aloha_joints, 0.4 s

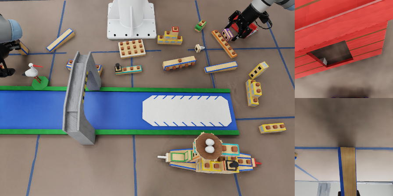R joints 47 -89 102 -151 152 -13, 190 -546 77, -86 6 -50, -3 -100 -7, 23. L joints 14 -53 -99 -187 -72 -195, 126 535 15, 8 -41 -91, 98 19 0, 84. Camera 845 -9 791, -42 7 -91, 8 100 5
[0.237, -0.930, -1.730, -3.266, -1.265, -3.404, 0.95, 0.822, -1.547, 1.788, -2.641, 2.644, -0.226, 0.26]

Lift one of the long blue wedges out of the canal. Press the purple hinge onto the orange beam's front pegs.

[0.234, -0.937, -1.723, -3.269, -1.267, -3.402, 0.91, 0.821, -1.546, 1.787, -2.641, 2.644, -0.224, 0.06]
